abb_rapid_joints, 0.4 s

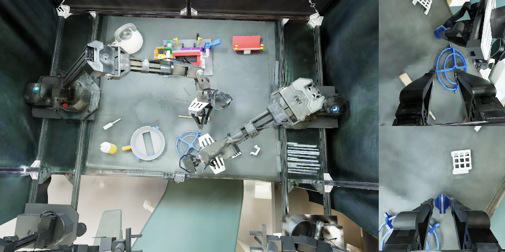R joints 31 26 3 2 74 6, -211 -141 31, 11 -23 -97, -90 -44 0, 26. L joints 6 42 -20 -52 70 47, -108 -79 79, -74 -16 -66, -65 45 62, 29. Camera -291 -28 1016, 18 0 -98, 4 -100 0
T_ROB_R: MoveAbsJ [31.4,26.5,3.3,1.6,73.5,5.6], vmax, fine, tool0;
T_ROB_R: g_MoveTo 26.0;
T_ROB_L: MoveAbsJ [6.3,41.8,-19.9,-52.0,70.2,46.8], vmax, fine, tool0;
T_ROB_L: g_MoveTo 28.8;

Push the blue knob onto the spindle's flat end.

T_ROB_R: MoveAbsJ [31.4,26.6,3.4,1.6,73.5,5.6], vmax, fine, tool0;
T_ROB_R: g_MoveTo 0.0;
T_ROB_L: g_MoveTo 28.7;
